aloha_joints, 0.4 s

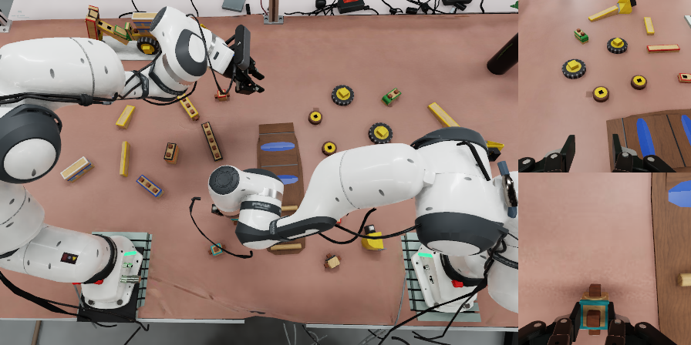R joints 67 39 11 -100 -8 138 83, 137 130 48, -3 2 -100, -3 -100 -2, 31. L joints -11 21 -26 -112 -50 146 95, 517 48 227, -1 -67 -74, -100 1 0, 44. Camera -49 27 1057, 31 3 -95, 0 -100 -3
[-0.196, 0.359, -0.450, -1.962, -0.866, 2.556, 1.655, 0.50, 1.168, 0.675, 0.198, -1.742, -0.134, 2.413, 1.444, 0.35]

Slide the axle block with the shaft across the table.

[-0.196, 0.359, -0.450, -1.962, -0.866, 2.556, 1.655, 0.50, 1.188, 0.686, 0.174, -1.734, -0.171, 2.402, 1.453, 0.00]
